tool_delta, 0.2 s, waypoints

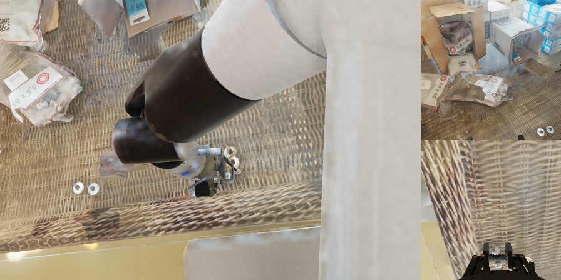R -200 698 133, 0 100 0, 0 0 100, 24. L -660 489 97, 26 58 77, 95 0 -32, 69. Camera 711, -27 92 27, 96 28 0

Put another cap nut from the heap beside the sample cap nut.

R501499501500501498487
